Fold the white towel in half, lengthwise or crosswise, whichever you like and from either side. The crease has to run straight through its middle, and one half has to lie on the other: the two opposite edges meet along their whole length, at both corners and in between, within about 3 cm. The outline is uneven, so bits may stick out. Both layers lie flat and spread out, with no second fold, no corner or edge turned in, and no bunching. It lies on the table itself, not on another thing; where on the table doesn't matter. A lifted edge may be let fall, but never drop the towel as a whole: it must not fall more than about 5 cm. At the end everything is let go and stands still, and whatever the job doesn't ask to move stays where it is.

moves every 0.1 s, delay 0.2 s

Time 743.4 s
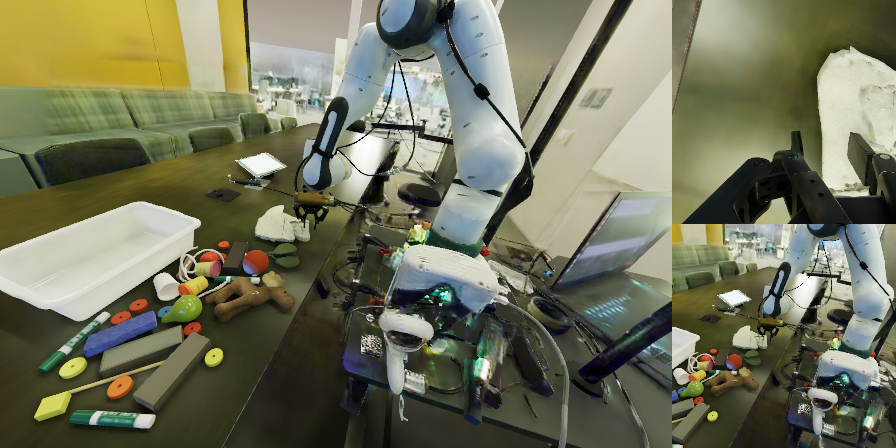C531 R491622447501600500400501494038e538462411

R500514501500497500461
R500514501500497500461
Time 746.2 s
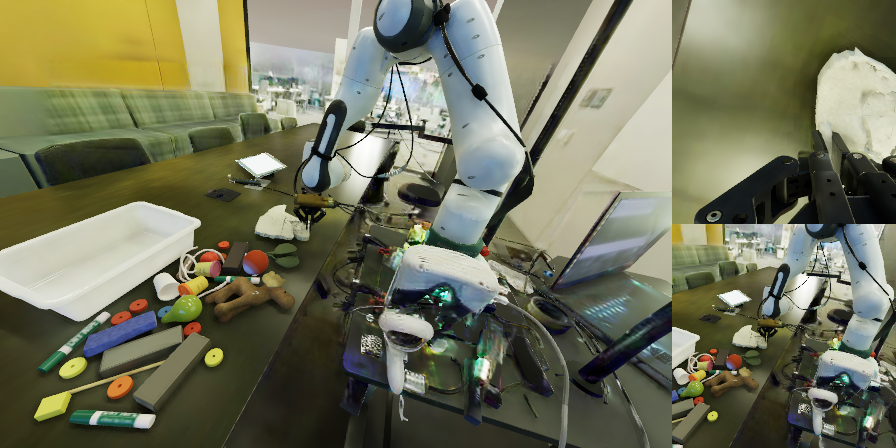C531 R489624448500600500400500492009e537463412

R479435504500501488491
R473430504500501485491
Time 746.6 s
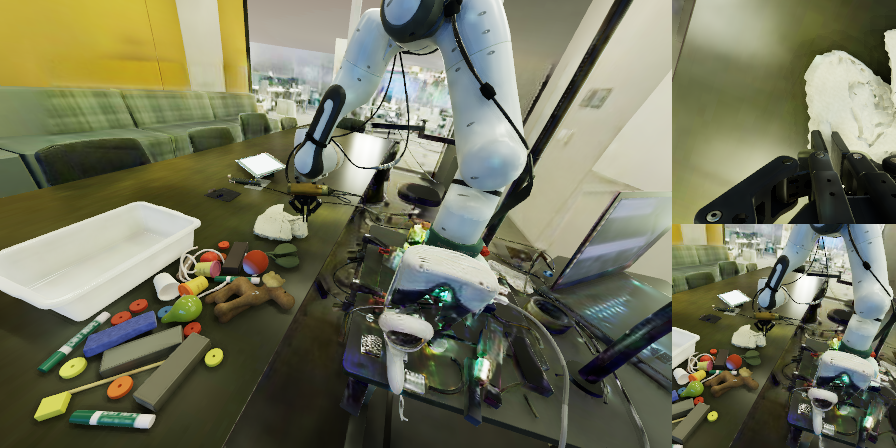C531 R484613449507600499401507490009e538459407

R455464504501502480491
R453480504501502480491
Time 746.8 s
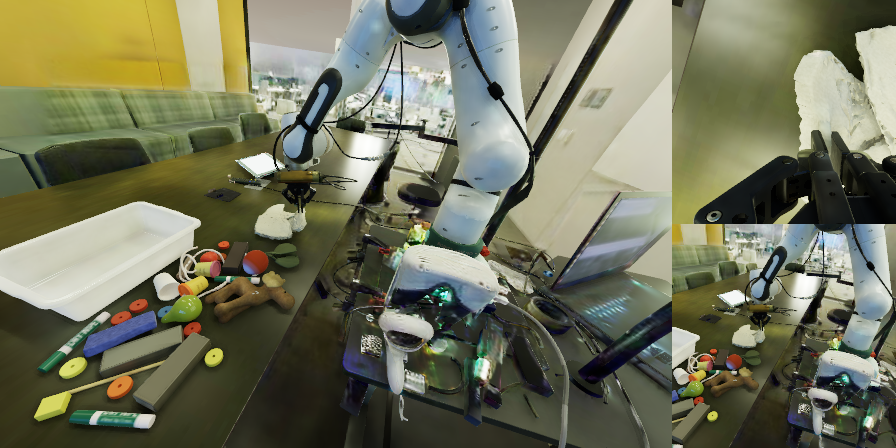C531 R477601449518598498402518490009e538457403

R462495505502502484491
R462510506502502484491
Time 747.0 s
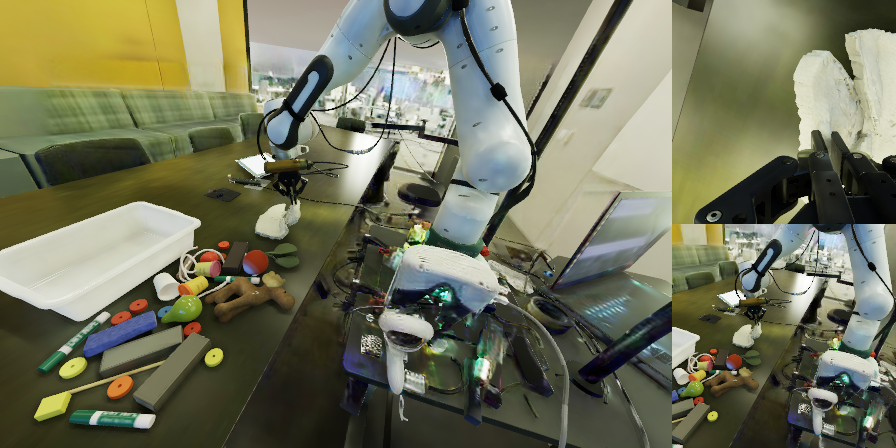C531 R472597449524597498404524489009e535459402

R465516506502502484491
R467516506502502485491
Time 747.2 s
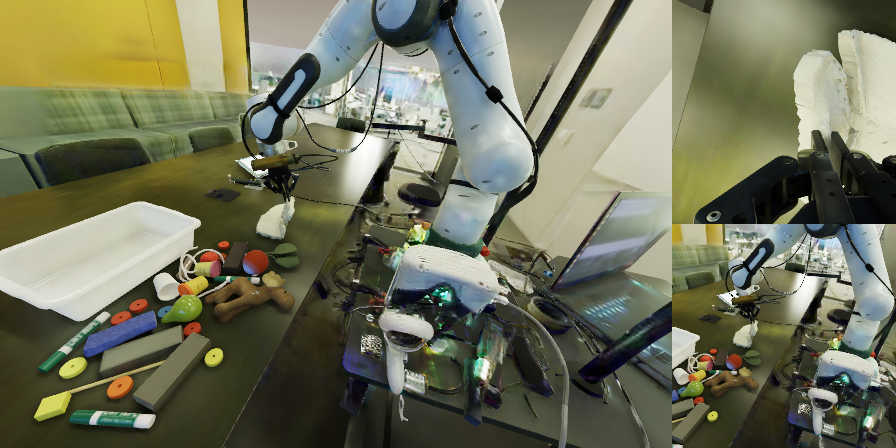C531 R465596449533594498406533489009e529466402

R470516506502502487491
R474514505502501489491
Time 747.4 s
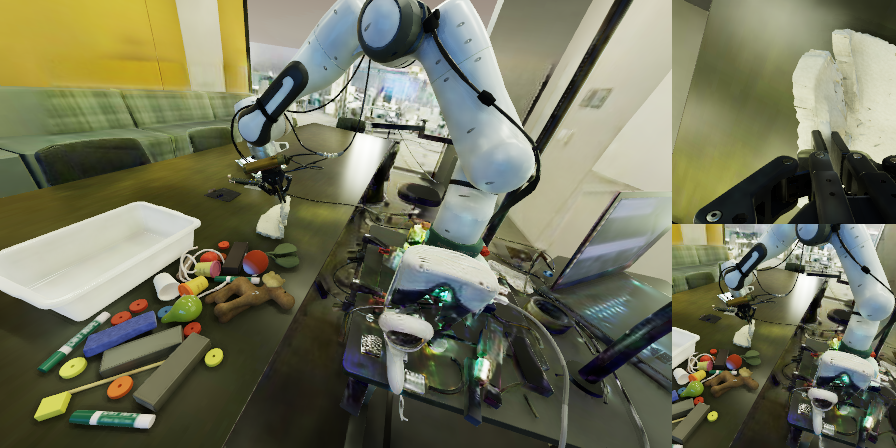C531 R462598449539592497408538490009e525471403

R478511504503501491491
R481507503503501492491
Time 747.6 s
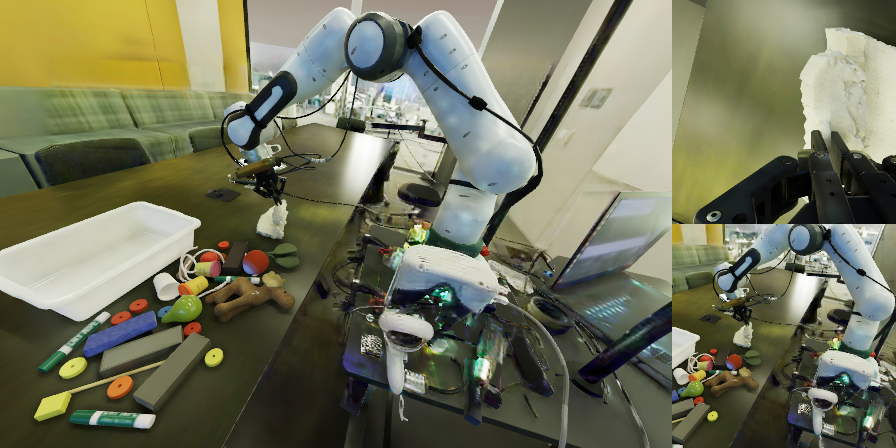C531 R459601450544590497410543490009e520479404

R483506501503501494491
R484507501502501496491
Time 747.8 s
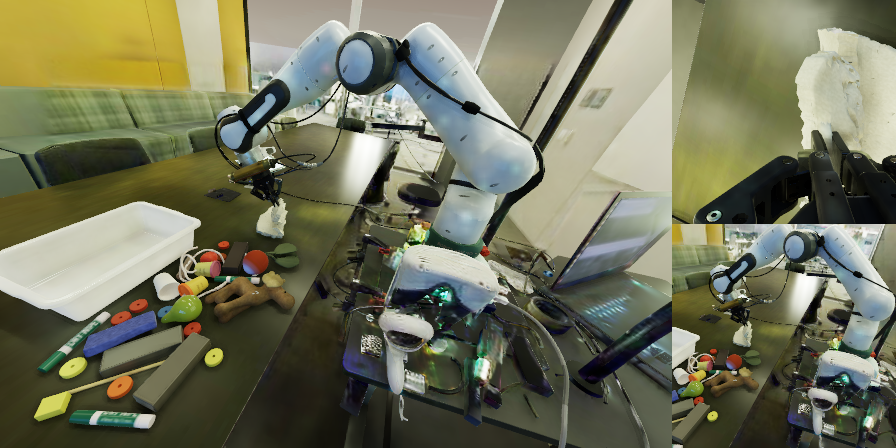C531 R457603451548588497413547490009e518485405

R485509501502500496491
R486511501502500497491
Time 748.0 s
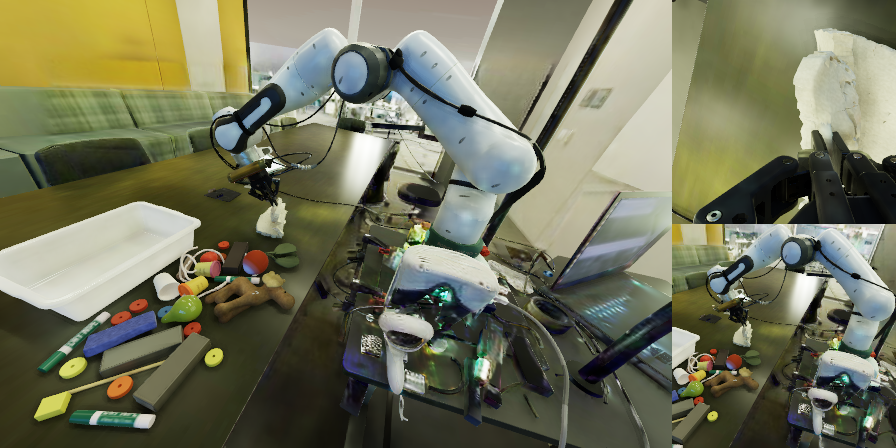C531 R455603451550586497414550490009e516489405

R486513500503500497491
R488514500503500497491
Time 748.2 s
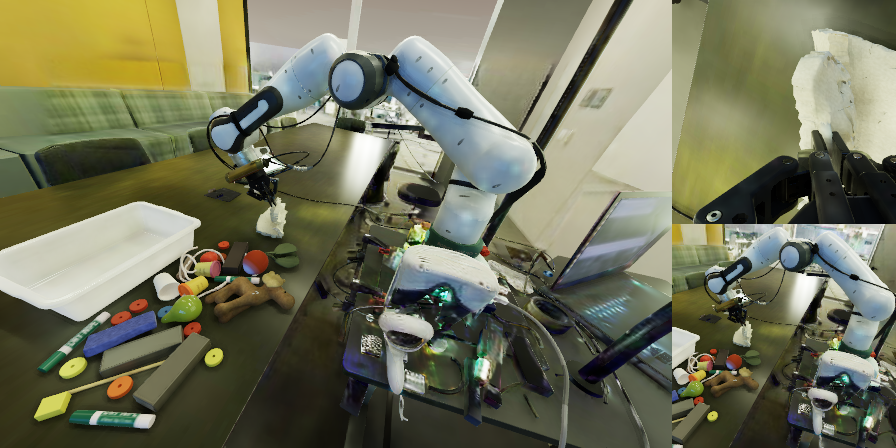C531 R454603451552585497415551490009e515492405

R491513500503500498491
R493512500
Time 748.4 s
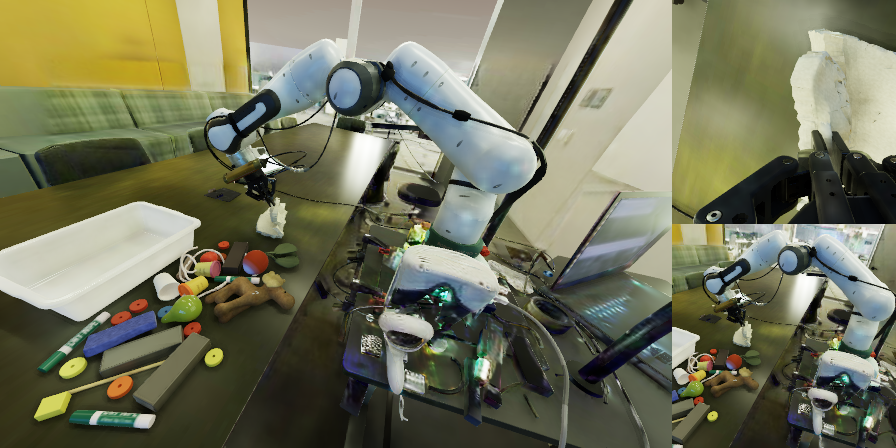C531 R452604451553585497416553490009e514496405

R496510501
R498509500
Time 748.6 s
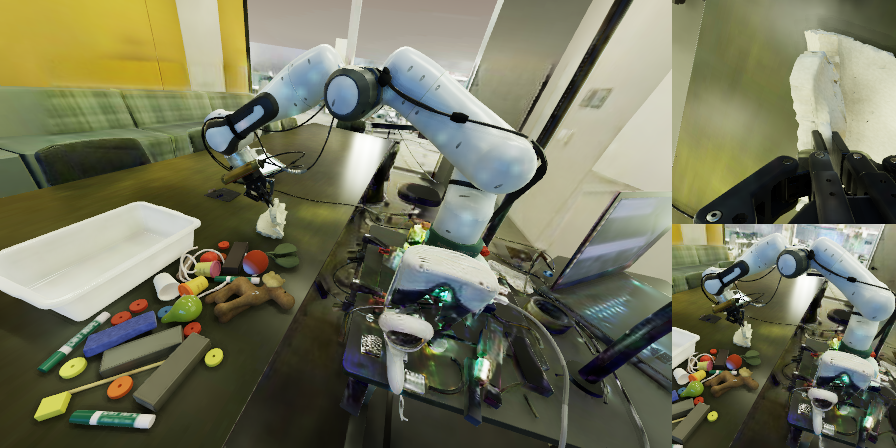C531 R451604451553584497416553490009e513498405

R500507500
R500506499
